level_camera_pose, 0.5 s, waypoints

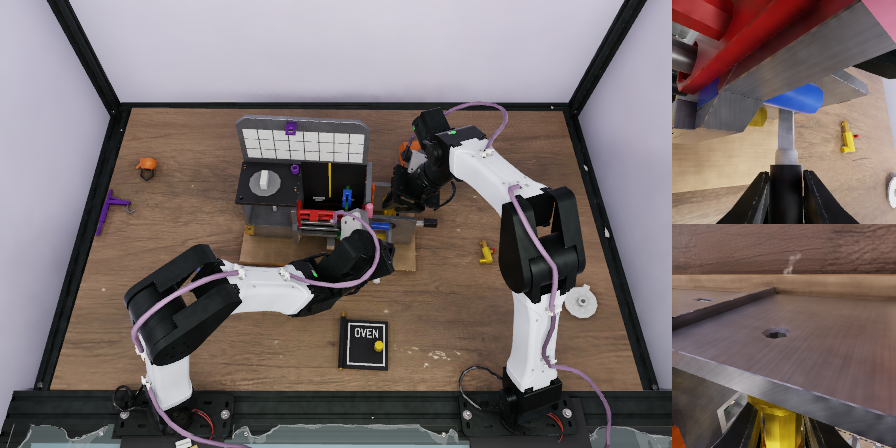R 121 888 574, -45 89 6, 89 45 -9, 19. L 104 889 471, 58 53 62, 71 -70 -6, 17. Camera 979, 1 86 51, 100 -1 0
R530722394455589506589545491019 L526722368558553562571430494017

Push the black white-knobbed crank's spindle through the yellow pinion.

R531723394456590506589544491017 L528724364562556555571430491051
